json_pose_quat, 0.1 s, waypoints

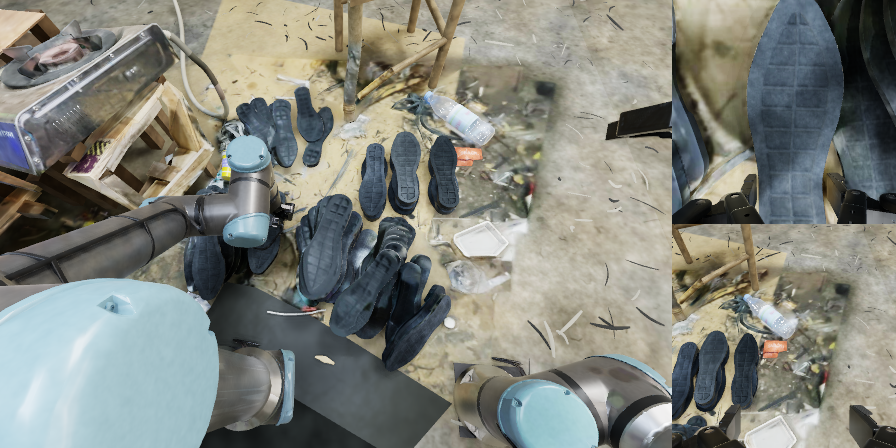R 373 -373 438, 53 0 -85, 0 -100 0, 88. L 406 237 27, 4 10 -99, 6 99 11, 62. Camera 77 11 762, 40 6 -91, 7 -100 -3
{"right": {"position": [0.373, -0.373, 0.438], "rotation": [0.000, 0.962, -0.002, 0.275], "gripper": 0.088}, "left": {"position": [0.406, 0.237, 0.027], "rotation": [0.018, 0.029, 0.998, 0.053], "gripper": 0.062}}

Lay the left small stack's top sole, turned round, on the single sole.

{"left": {"position": [0.406, 0.237, 0.036], "rotation": [0.021, 0.021, 0.998, 0.050], "gripper": 0.068}}
